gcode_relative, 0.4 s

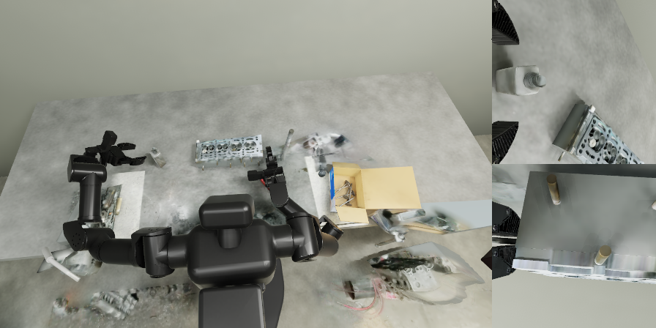R 566 -210 78, 95 -1 -32, 32 14 94, 9. L 539 432 187, 47 -57 -67, -77 -64 0, 86. Camera -176 -46 1277, 48 -3 -88, -9 -100 -2

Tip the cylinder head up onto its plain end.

T1 G91 G1 X-1.1 Y4.9 Z15.4 A-2.7 B0.7 C-0.4 S0.0
T2 G91 G1 X0.0 Y0.0 Z0.0 A0.0 B0.0 C0.0 S87.0
